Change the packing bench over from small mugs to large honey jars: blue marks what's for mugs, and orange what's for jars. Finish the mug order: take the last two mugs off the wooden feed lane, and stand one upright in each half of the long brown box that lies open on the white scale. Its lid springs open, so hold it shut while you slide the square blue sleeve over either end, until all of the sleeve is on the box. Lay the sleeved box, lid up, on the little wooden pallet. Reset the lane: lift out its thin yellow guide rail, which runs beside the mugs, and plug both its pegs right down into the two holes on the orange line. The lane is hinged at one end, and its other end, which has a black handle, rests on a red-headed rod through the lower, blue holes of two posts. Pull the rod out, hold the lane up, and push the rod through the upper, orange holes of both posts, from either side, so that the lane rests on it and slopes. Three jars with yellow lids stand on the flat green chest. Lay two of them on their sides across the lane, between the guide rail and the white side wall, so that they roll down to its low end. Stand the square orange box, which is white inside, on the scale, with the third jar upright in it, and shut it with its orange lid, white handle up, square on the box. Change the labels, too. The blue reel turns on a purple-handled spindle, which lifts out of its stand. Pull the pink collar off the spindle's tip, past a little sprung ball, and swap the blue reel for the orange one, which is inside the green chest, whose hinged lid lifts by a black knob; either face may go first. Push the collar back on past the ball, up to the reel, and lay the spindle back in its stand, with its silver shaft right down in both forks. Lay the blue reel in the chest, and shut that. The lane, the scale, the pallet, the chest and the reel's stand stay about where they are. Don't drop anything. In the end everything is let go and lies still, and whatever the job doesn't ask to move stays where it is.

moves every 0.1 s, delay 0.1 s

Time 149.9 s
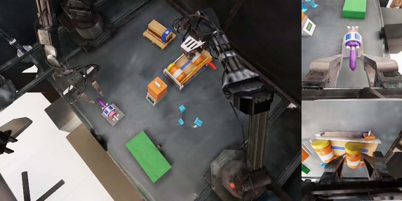C573 R547680354503599486577506563047 L444678304555564447570499572036

hold
hold
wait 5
R500501499500500500514
R500501499500500500513
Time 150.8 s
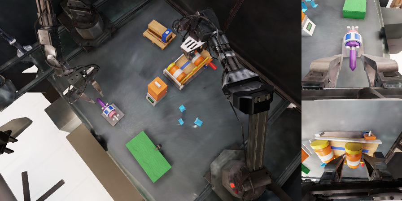C573 R547681354503599486577506563048 L444678304555564447570499572036

R501500499500500500511
hold
R500500499
hold
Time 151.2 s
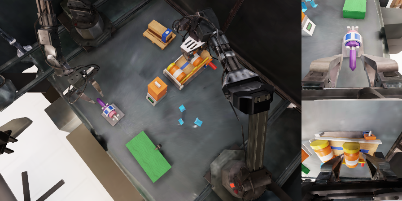C573 R547681354503599486577506563060 L444678304555564447570499572036

hold
R500494502
R499489504
R498473504
